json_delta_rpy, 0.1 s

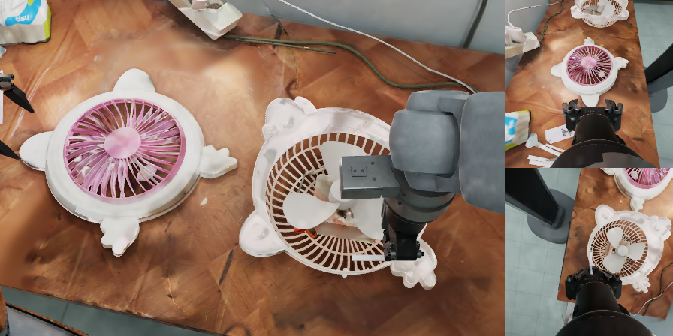R 404 -194 122, 0 0 -100, 92 38 0, 6. L 409 393 59, 13 -41 -90, -96 -29 0, 86. Camera 16 -161 986, 45 19 -87, 39 -92 0

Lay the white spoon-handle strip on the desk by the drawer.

{"right": {"position": {"x": -5.0, "y": -13.6, "z": 0.2}, "rotation": {"roll": 0.0, "pitch": 0.0, "yaw": 1.7}, "grip": 0.00}}
